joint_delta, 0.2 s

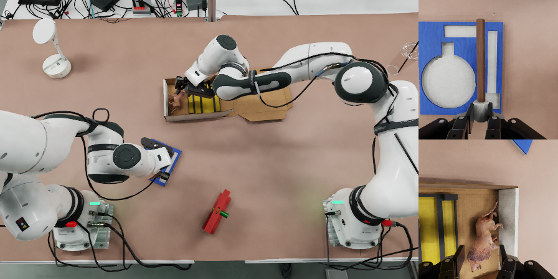R joints 10 71 57 -78 -48 145 -118, 483 138 78, -5 51 -86, -7 86 51, 51. L joints -53 -6 -14 -172 19 169 -62, 121 231 65, 7 -3 -100, -39 -92 0, 21. Camera -91 14 1037, 34 1 -94, 0 -100 -1

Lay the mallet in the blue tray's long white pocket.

R502501499503499501499500 L510550485529543510456479
